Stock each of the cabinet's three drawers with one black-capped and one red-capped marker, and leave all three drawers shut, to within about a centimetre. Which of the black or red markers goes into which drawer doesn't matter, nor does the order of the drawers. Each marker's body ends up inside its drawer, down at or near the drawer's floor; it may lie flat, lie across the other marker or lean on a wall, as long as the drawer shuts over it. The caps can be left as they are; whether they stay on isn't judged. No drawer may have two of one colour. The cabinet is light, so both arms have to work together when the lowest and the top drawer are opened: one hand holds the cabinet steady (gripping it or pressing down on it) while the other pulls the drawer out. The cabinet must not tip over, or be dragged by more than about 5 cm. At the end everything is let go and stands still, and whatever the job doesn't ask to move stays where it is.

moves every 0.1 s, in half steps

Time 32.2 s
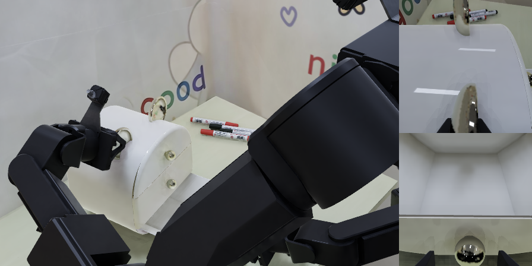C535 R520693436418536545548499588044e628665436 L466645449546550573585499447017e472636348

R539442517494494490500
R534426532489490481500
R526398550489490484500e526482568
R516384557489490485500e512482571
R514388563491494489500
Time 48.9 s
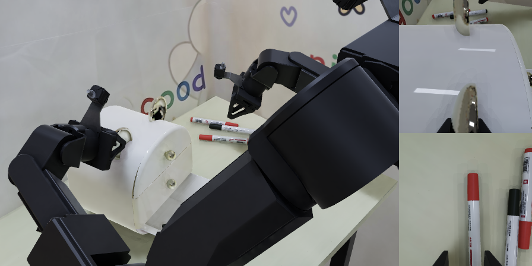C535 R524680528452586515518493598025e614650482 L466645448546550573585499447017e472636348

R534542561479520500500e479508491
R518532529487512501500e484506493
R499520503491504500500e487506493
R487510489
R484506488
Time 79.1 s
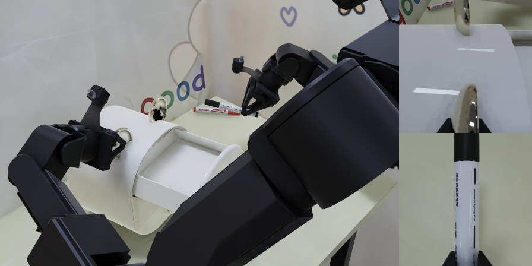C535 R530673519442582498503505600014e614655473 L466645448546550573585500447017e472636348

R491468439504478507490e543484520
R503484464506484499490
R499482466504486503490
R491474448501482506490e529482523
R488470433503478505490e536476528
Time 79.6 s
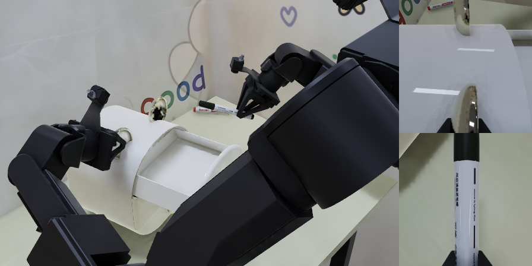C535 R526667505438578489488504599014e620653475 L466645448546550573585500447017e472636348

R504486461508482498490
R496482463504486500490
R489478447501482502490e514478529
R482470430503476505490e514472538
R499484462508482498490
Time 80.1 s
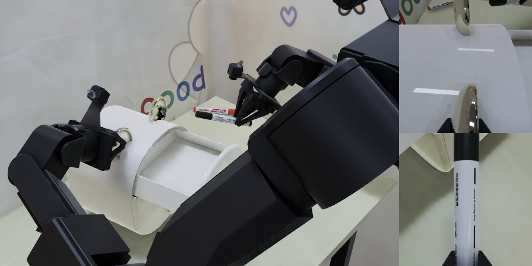C535 R524663491439577481473503596014e623649480 L466645448546550573585500447017e472636348

R489478467506484499490
R479472454504480500490e487472542
R470464439505476502490e482464549
R488478466508482498490
R484480468507484496490
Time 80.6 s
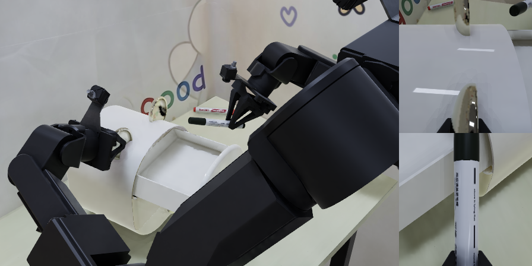C535 R520658480442578474460501592014e620645486 L466645448546550573585500447017e472636348

R477482455507480492490e464466543
R463470438509476495490e449458552
R478478464510482497490
R481486470508484493490
R471490457508480486490e436460538
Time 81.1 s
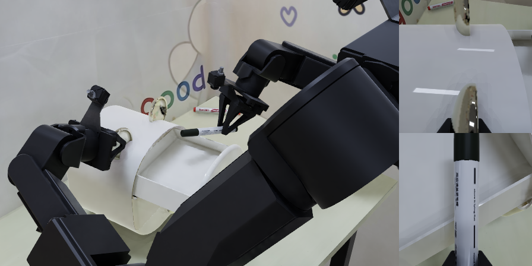C535 R514654469452582470447500585014e610640493 L466645448546550573585500447017e472636348

R456480446508478489490e420448545
R454482455512474489490
R457494451510474485490
R459502454508480486490
R462516469507478492490e433446524
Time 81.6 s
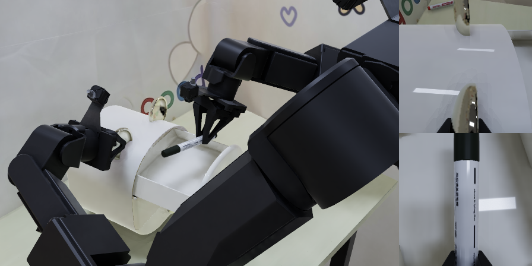C535 R503650454465587466430499571014e590632497 L466645448546550573585500447017e472636348

R467538482504474491490e441436530
R480554509509482488490
R486554517503496494490
R495546507e492478511
R501538502e494474515
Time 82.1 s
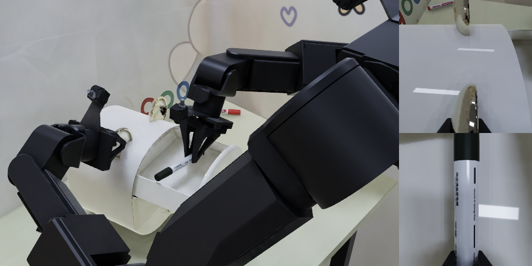C535 R499659450471588462421500561014e583625500 L466645448546550573585500447017e472636348

R505530518508500493490
R502524533506504494490
R505524529505504493514
R507522528505506493512e504484511
R506518527506504494510
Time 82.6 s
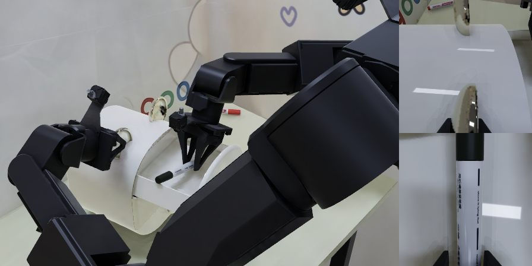C535 R499662449473589463420501560024e582624501 L466645448546550573585500447017e472636348

R504508528505504497500
R501506527503504498500
R504508523503504498500
R503480521496508505500
R501452511486510512500
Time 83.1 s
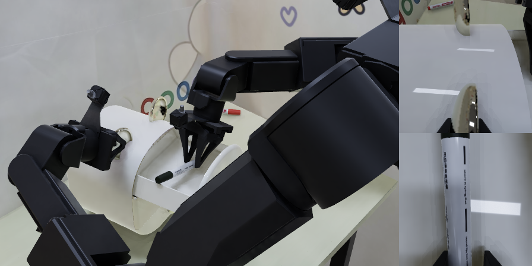C535 R499661453471588463423501564024e584622503 L466645448546550573585500447017e472636348

R512418498481520520500
R525400484480526522500
R546402463483522519500
R551412456489522513500
R534442463494508510500e524498505
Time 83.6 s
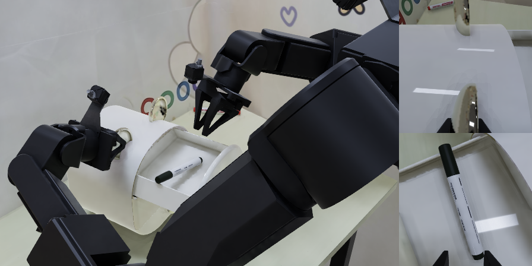C535 R505640451450579463441501581024e595624504 L466645448546550573585500447017e472636348

R519474473498496508500e510492506
R509500495
R503498498
R503498496
R503498496
R503498496
R503496496
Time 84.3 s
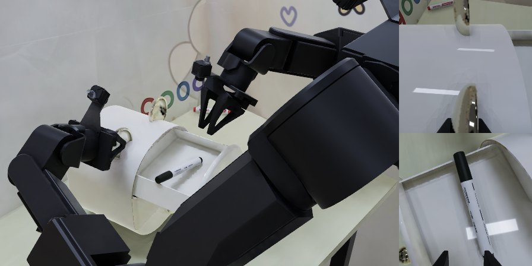C535 R506639449450578462440500580024e596623505 L466645448546550573585500447017e472636348

R501496497
hold
hold
hold
R487522498504486495505
R476542498509470491505
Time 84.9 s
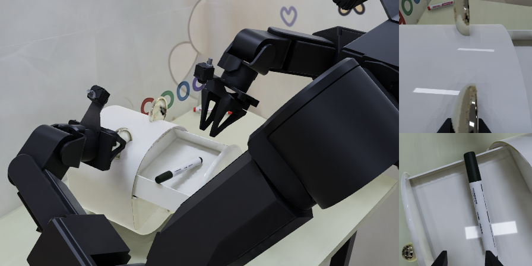C535 R507640448454579460433499574027e594622505 L466645448546550573585500447017e472636348

R456558508512472484506
R447558504510472485500
R457562497508476489505e432476492
R465568503508484489500e445484492
R482562508507492492500
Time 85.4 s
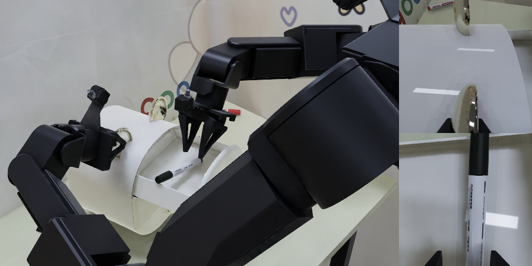C535 R500654449471586459418499557033e582616506 L466645448546550573585500447017e472636348

R482548501
R491536496
R498536492
R499530489
R496524489
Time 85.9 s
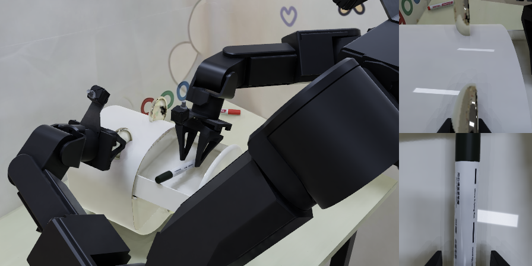C535 R498660450470586459418499558033e581618504 L466645448546550573585500447017e472636348

R496520489
R498520488
R498518488499498498475
R496514489499498498475
R496512489499500498487
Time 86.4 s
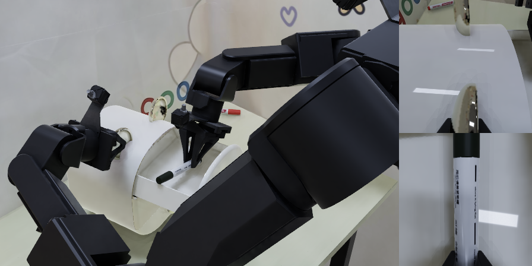C535 R498661450471586459418499557014e581618504 L466645448546550573585500447017e472636348

R496510489499500498495
R497510490499500498495
R497510490498500497495
R505508504
R511508516503500496490
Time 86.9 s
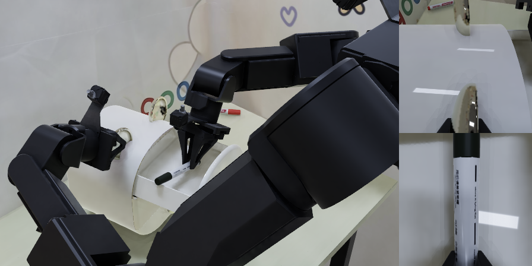C535 R498661449471586458417499556014e580619504 L466645448546550573585500447017e472636348

R515508523508502493490
R516506528510502492504
R516508528515502489500
R517512530517502486490
R513512523516500489490
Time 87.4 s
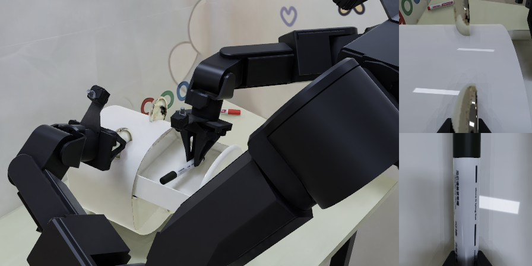C535 R500662452477591466417500556014e579617504 L466645448546550573585500447017e472636348

R510510517515502489504
R506506510510502492516
R504504503503500496515e494484506
R501500502500500500511e497486506
R499496507
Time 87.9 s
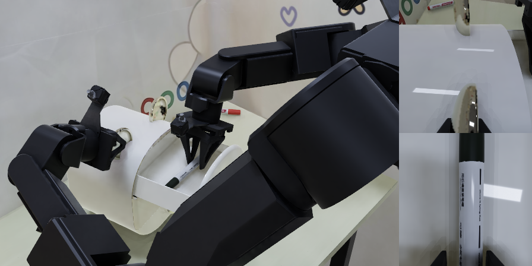C535 R502664453481594471417501556027e578614505 L466645448546550573585500447017e472636348

R498496505
R498496505
R497478506496504505500
R497460506489508509500
R500438504483512514500
R503426501481516520500
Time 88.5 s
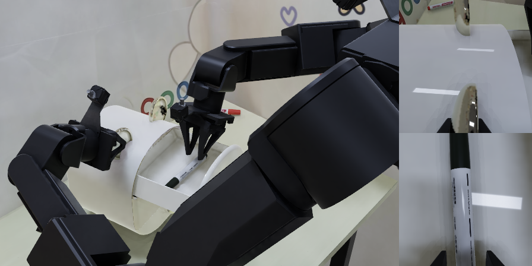C535 R500656454473590465422501562027e582613507 L466645448546550573585500447017e472636348

R515418485481516520511
R526418469482516517511e549500514
R530428460484512516513e542502509
R531432462485510515508
R521460477491506509500
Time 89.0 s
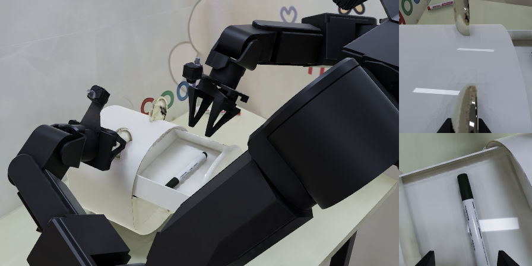C535 R504639449457580459432500573044e590613509 L466645448546550573585500447017e472636348

R516486487
R507500496
R506500499
R506500499
hold
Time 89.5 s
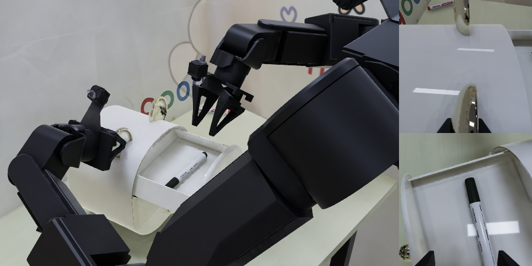C535 R505638448456580458431500573044e591614509 L466645448546550573585500447017e472636348

hold
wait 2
R493498508501502502500e502502499
R472492532502510508500e501506497
R443484571504522516500e503512494
R422480610504532520500e504520491
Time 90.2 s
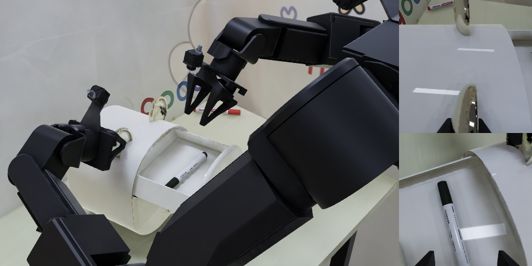C535 R499634457445576466439492579044e593615509 L466645448546550573585500447017e472636348

R410478646504542523500e504528486
R414478678504550523500e502534483
R429486702504554523500e502540478
R457502723501558518500e504542475
R492528736497562511500e506546474
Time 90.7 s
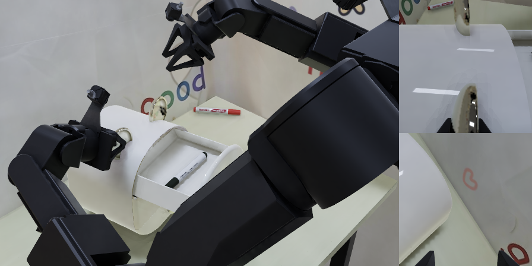C535 R485629507423563503483474595044e596623505 L466645448546550573585500447017e472636348

R525558733492560507500e506548469
R557590713487556498500e507550467
R582624688482554492500e505550463
R595644651476548490500e503548464
R602662608472540486500e502544462
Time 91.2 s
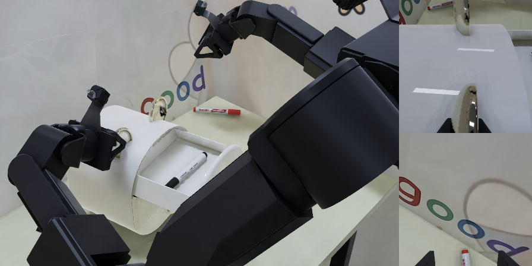C535 R505651557433566534527478594044e600634498 L466645448546550573585500447017e472636348

R598666569472532486500e500540463
R586656535471526489500e498536467
R567638506472518491500e495530471
R544608492477512492500e493522479
R516568484485506497500e492512486
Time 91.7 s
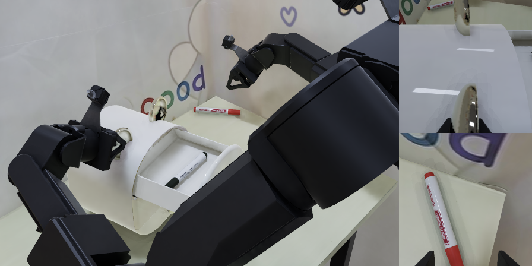C535 R526680567447578534544490590044e602641492 L466645448546550573585500447017e472636348

R495532482491500500500e491506491
R487516484
R485512485
R482512485
R482510485
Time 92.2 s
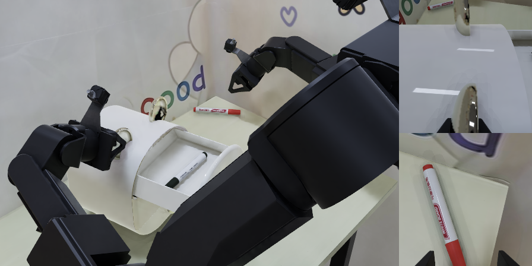C535 R527682566447578533544492589044e602641491 L466645448546550573585500447017e472636348

R482510485
R487508489
R495504496
hold
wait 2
R485524506506500494500
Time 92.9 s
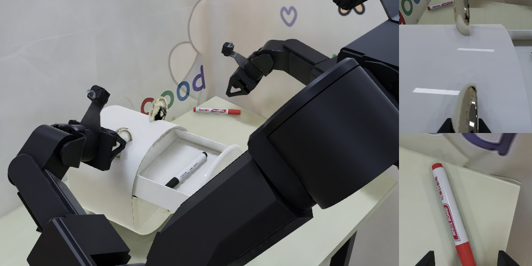C535 R526685565447578533543492590044e600641491 L466645448546550573585500447017e472636348

R472550511510498490500
R465564499505496488500
R473566492501496490500
R489556492499498494500
R502548495497500495500
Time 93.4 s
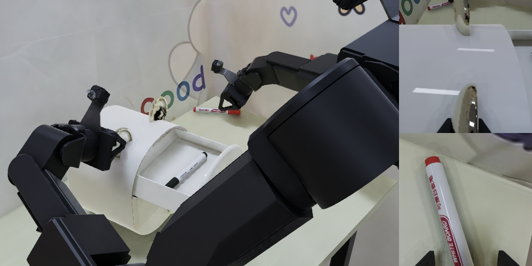C535 R521698566451579536541485590044e594637494 L466645448546550573585500447017e472636348

R501532497
R496524497
R495514498
R495510498
R496508500
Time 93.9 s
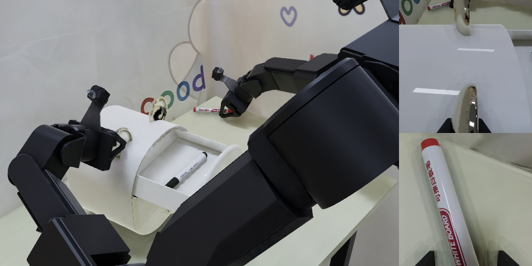C535 R521702566451580536542485590044e592635496 L466645448546550573585500447017e472636348

R496508500
R498508497499498498465
R499508494499498498465
R500506496499500498479
R501504497501500497494
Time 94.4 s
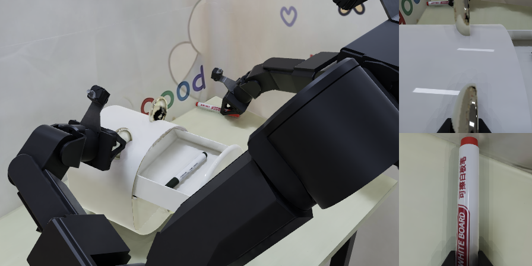C535 R520703566451580536541485590015e591634497 L466645448546550573585500447017e472636348

R499502498501500497494
R498500497500498500494
R496482497
R498462501
R506430494498500508490
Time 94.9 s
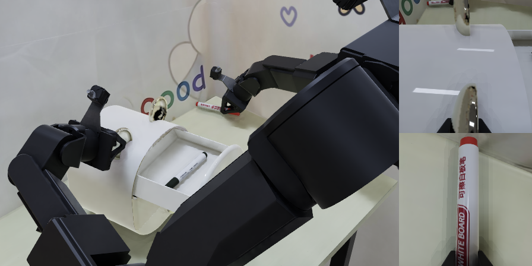C535 R520700564453582533540487591015e593636495 L466645448546550573585500447017e472636348

R517404493492502514490
R527390499492502518490
R532386500491502521490
R531424515499504514490
R527466524506506506490
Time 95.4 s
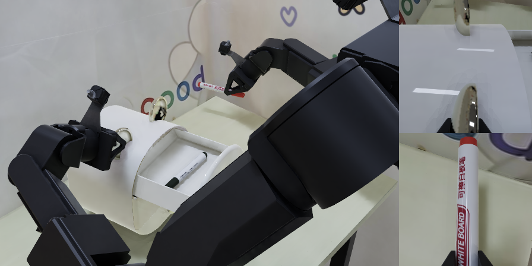C535 R523682559443579523540502592015e599643489 L466645448546550573585500447017e472636348

R520492516
R517496511
R517496511
R517496511
R515494510
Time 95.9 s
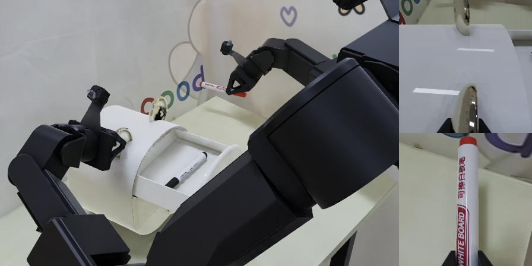C535 R524682560444579524541502591015e600643489 L466645448546550573585500447017e472636348

R510494510
R504494507
hold
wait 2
R498482476500492504490
R495464450500484509490
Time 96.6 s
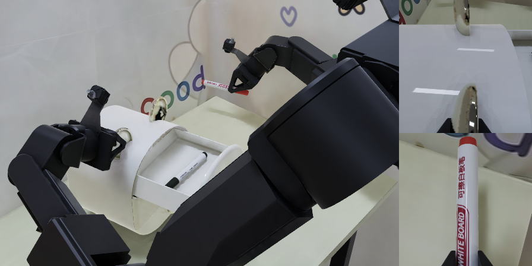C535 R525679558442578522538502592015e601644488 L466645448546550573585500447017e472636348

R492448424503476514490
R488442408504472516490
R478436400504472519490
R474434396504470519490
R478434398504470519490
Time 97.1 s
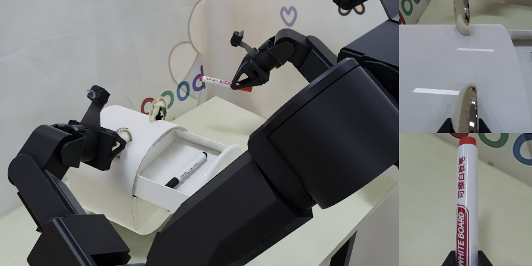C535 R524664537429570507514504599015e607651479 L466645448546550573585500447017e472636348

R483436400504472519490
R485440399503472517490
R482442393502468515490e536502494
R478454403503470510490e541492512
R488472417509472500490
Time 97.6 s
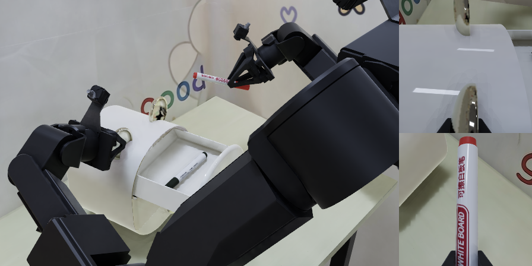C535 R521650514421560489489503599015e612653477 L466645448546550573585500447017e472636348

R491472430505478502490
R488484450504486503490e528484521
R485488444503484501490e533476530
R494496437507476492490
R480484419505472497490
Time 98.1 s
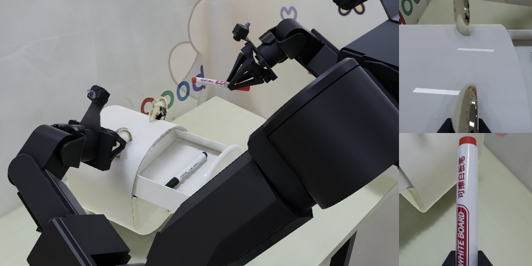C535 R520646501424562480475500597015e617649482 L466645448546550573585500447017e472636348

R469484416505472497490e493474533
R464480415507472496490e489464545
R476486429511472491490
R475492434509474491490
R465498425508472489490e459464541
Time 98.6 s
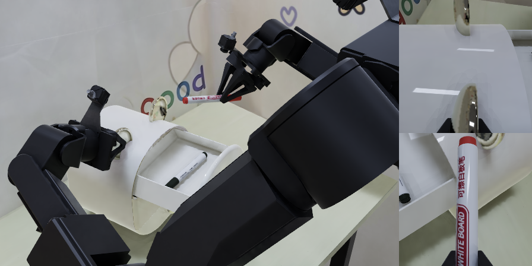C535 R513644484434568468455498589015e613643489 L466645448546550573585500447017e472636348

R464496431505476493490e464458546
R470500434512474489490
R474508441512474484490
R471504440505476488490e449462531
R461502435503478489490e438458532
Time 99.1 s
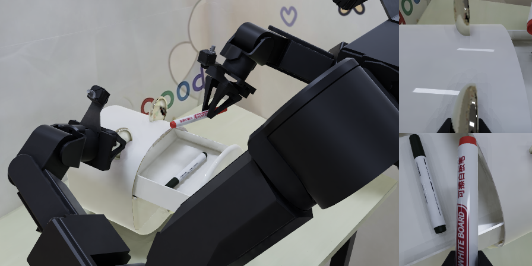C535 R506644469448576461437497578015e602635497 L466645448546550573585500447017e472636348

R467512436509474483490
R471512448507480487490
R462520441504476491490e432466513
R465532437505470488490e426454516
R473526464505480488490
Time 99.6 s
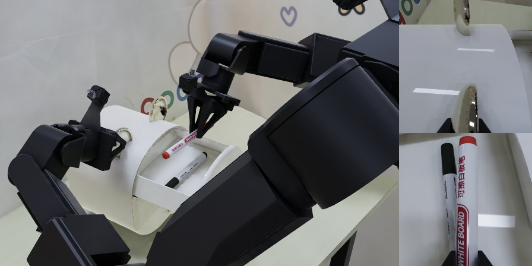C535 R500648457464584458423499564015e589627501 L466645448546550573585500447017e472636348

R478532478498490497490
R488546486496490500490e486488503
R491554489498494497490e489488504
R496548493503496494490
R491524500
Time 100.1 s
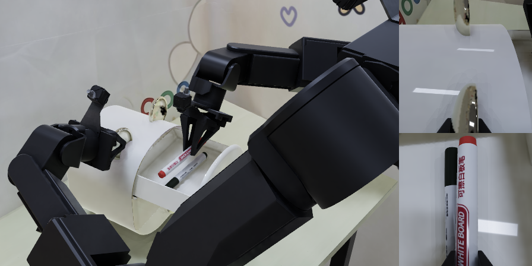C535 R498656454466583455419499559015e585625501 L466645448546550573585500447017e472636348

R494522497
R495520496
R497520490
R499516489498500497514
R498512488498500497512
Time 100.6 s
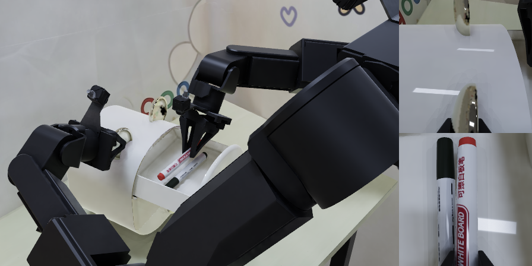C535 R498658455466583456420499560020e586626501 L466645448546550573585500447017e472636348

R498510488498498497509
R498508488
R496510489
R495508487
R499486487493510504500
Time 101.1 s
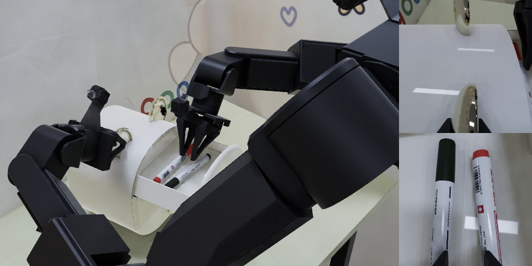C535 R497659454466583455421500561025e586627500 L466645448546550573585500447017e472636348

R504464491489520509500
R520448487487524514500e552516503
R528442496490528515500
R542444497497530511500
R548444487499530510500
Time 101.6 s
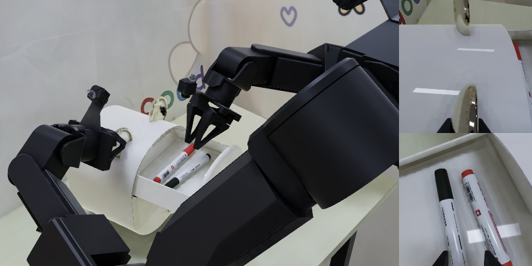C535 R500649452449576460440502580025e595631499 L466645448546550573585500447017e472636348

R554442477499528510500
R557444480500528509500
R557444480500528509500e541506500
R557444480500528509500e531498503
R541466487504512507500
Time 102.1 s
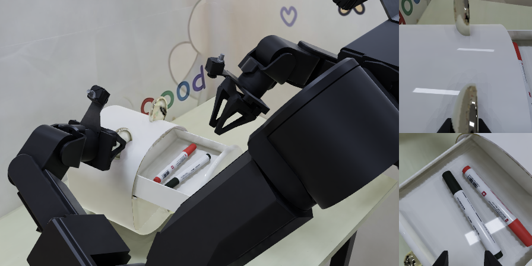C535 R511637449437573476466501594025e603635497 L466645448546550573585500447017e472636348

R521482484
R510502497
R506504503
R506502503
R506502503
R505502502
